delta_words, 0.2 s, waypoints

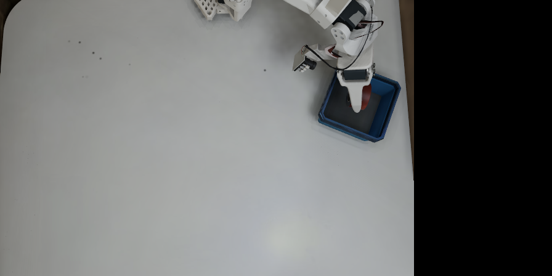R 234 628 199, 35 89 -30, 21 23 95, 42. Camera 723, -1 98 19, 100 1 0

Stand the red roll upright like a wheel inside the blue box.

R right 7 away 4 tipaway 2 cw 2 tipright 1 close 13
